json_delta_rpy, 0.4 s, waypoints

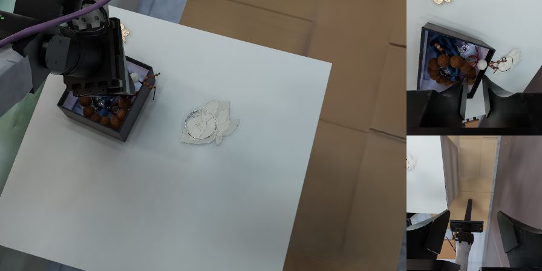R 272 -272 305, 47 1 -88, 2 -100 0, 87. L 357 184 74, 36 -25 -90, 22 -92 34, 25. Camera 144 -1 755, 25 7 -97, 27 -96 0

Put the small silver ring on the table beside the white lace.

{"right": {"position": {"x": -0.2, "y": 0.1, "z": 0.1}}, "left": {"position": {"x": -4.5, "y": -1.5, "z": 19.8}, "rotation": {"roll": 1.8, "pitch": 1.4, "yaw": -2.7}}}
